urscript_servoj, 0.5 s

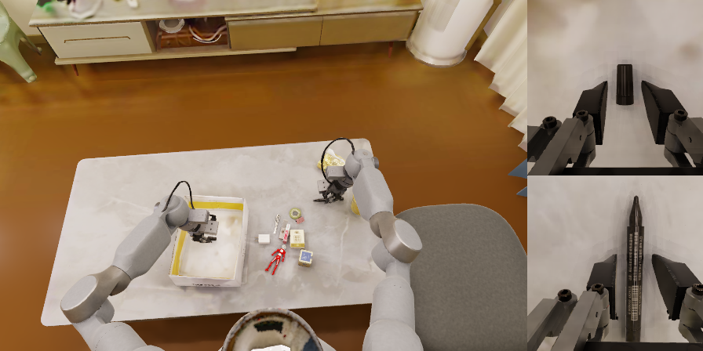R joints -1 68 -30 24 -13 7 -70, 628 -269 17, 4 26 -97, 100 -1 4, 30. L joints 11 -48 41 -73 5 11 65, 500 200 23, -1 -26 -96, -98 17 -4, 31. Camera 28 0 1331, 49 -2 -87, -7 -100 -2
servoj([-0.0213, 1.1835, -0.5302, 0.4163, -0.2293, 0.1182, -1.2262]) # right
rq_move(177) # right
servoj([0.1839, -0.8455, 0.7220, -1.2771, 0.0796, 0.1966, 1.1404]) # left
rq_move(175) # left

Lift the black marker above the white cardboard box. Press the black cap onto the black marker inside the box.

servoj([-0.0206, 1.2029, -0.5323, 0.3794, -0.2321, 0.1331, -1.2111]) # right
rq_move(188) # right
servoj([0.1953, -0.8583, 0.7258, -1.2537, 0.0807, 0.1878, 1.1256]) # left
rq_move(187) # left
